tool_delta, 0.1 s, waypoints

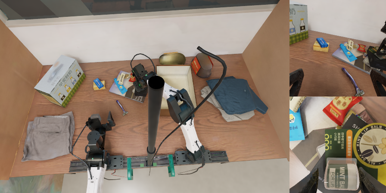R -45 910 562, -22 90 38, 87 0 50, 53. L -253 835 328, -7 16 99, 98 -19 10, 94. Camera 1007, -1 88 47, 100 2 0

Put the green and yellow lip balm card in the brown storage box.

R500503500499500501495 L500500500
